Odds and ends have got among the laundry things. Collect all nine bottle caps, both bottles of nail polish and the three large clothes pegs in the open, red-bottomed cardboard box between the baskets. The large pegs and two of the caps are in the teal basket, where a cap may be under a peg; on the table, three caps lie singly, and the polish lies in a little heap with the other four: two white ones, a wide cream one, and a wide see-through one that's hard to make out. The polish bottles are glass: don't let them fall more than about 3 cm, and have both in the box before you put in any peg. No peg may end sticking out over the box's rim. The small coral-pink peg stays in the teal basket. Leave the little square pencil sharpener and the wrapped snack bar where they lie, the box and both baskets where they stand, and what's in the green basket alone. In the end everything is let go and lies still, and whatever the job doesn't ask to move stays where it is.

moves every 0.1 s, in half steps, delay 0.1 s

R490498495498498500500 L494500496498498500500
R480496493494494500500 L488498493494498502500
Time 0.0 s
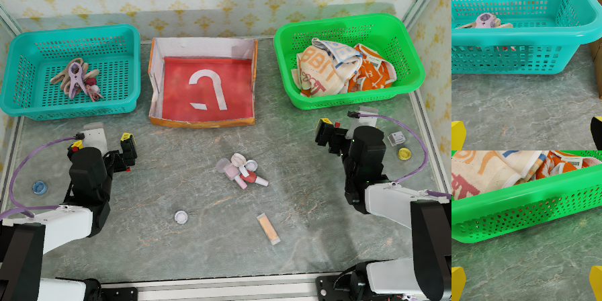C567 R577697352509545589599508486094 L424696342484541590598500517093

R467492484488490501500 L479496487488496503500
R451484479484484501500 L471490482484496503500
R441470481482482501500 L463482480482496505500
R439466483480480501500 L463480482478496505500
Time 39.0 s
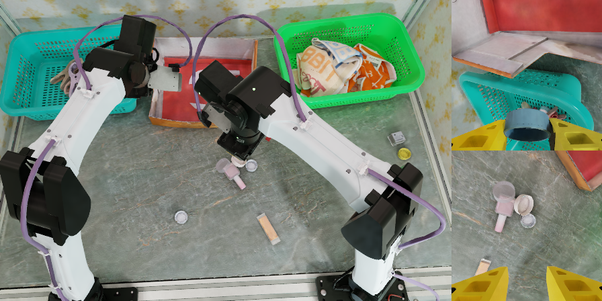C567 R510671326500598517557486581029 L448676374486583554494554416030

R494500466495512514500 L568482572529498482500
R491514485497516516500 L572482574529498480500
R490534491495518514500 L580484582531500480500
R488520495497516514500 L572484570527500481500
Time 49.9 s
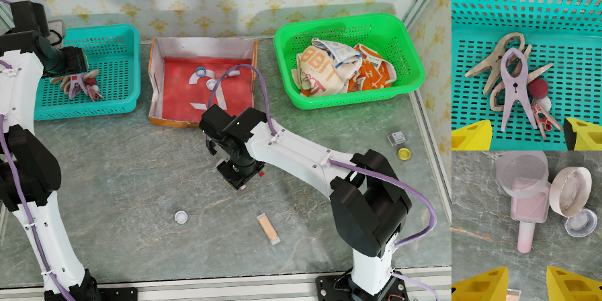C567 R510702317501600499574500568029 L397685388490587549598500521053

L482490501
L484482501506496502500
L484480501506496502500
L486482501506498502500
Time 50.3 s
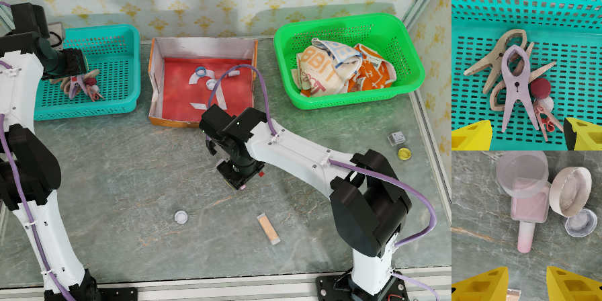C567 R510702317501600499574500568029 L396687388490587548597499522053

L486482501
L484482501
L484482499
L486482499
L486482499
L486482499
L484482499
L484482499
L486482499
L486482499
L486482499
L486482499
L486482499
L486482499
L486482499
L486482499
L486484499
L488484497
L492484498
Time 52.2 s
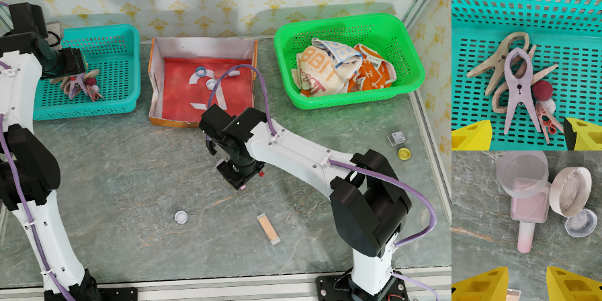C567 R510702317501600499574500568029 L396687388489587549597499523053

L494484498
L494484498
L494484498
R498506500502504502507 L489506509502498502500
R498514500506506506507 L485528519
R498518500508510508505 L480550527500498502500
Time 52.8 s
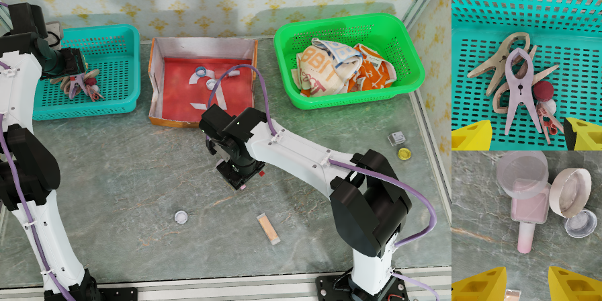C567 R510702317501600500574500568031 L395687388489587549597499523053

R500522496508512508500 L476564531498498502500
R498512498509514511500 L476556531
R496504500511514513500 L478538527502500502500
R496498500513514515500 L485518521
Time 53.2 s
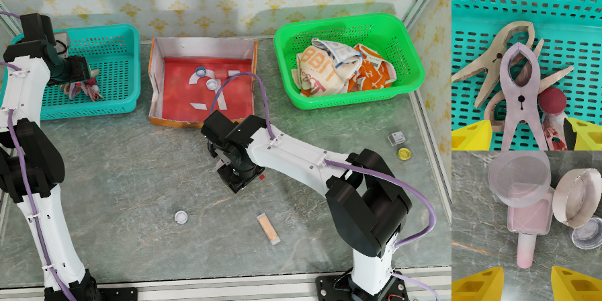C567 R510708317499600502576500565036 L394700391490589545597499524053

R494496500513514515500 L487510517504500502500
R494496502513514515500 L491508514
R494496502511514515500 L491516510500500502500
R496498500511512513500 L492518506
